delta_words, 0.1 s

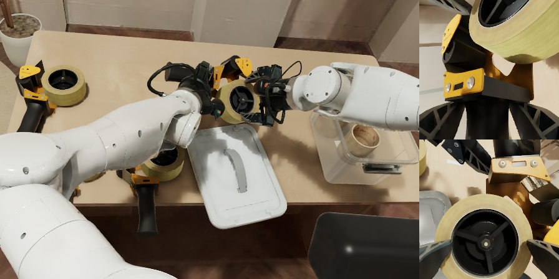R 214 696 632, -50 73 47, 8 -50 86, 85. L 104 685 678, 31 37 88, -18 93 -33, 44. Camera 853, 14 81 57, 99 -17 0

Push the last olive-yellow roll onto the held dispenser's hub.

R right 1 down 5 near 6 tipaway 0 L right 1 up 1 tipaway 0 close 44
